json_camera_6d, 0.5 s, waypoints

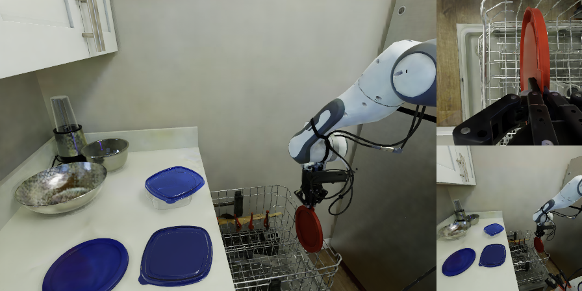R 354 250 909, 2 98 21, -98 5 -17, 4. Camera 517, 0 -91 -42
{"arm": {"position": [0.354, 0.250, 0.909], "rotation": [0.179, 0.200, -0.963, -0.984, 0.053, -0.172], "gripper": 0.004}}

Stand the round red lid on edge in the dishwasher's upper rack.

{"arm": {"position": [0.351, 0.253, 0.921], "rotation": [0.184, 0.206, -0.961, -0.983, 0.062, -0.175], "gripper": 0.000}}
